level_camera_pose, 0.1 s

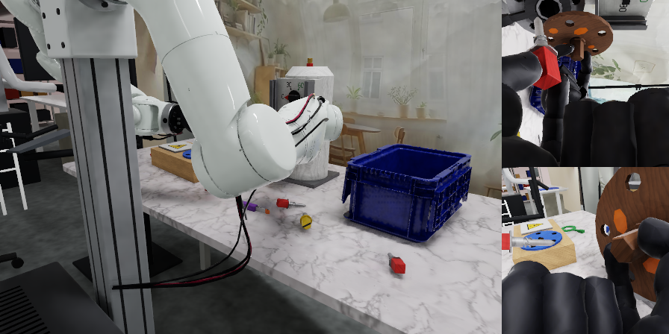R 91 186 951, 25 -27 93, 65 -66 -37, 19, tips -12 -143 195, -2 -162 187, -30 -138 94, -13 -136 83, 2 -128 80. L -54 189 941, 65 52 56, 76 -40 -52, 15, tips -27 155 182, -18 166 177, -29 139 86, -18 136 76, 1 130 70. Camera 371, 0 29 96, 100 0 0
R523546488525473593565434463019t500500500i500500500m500500500r500500500l500500500 L487547485565552556576460448015t500500500i500500500m500500500r500500500l500500500

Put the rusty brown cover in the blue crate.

R527541484507467594550419468000 L481561482567552552571474435000
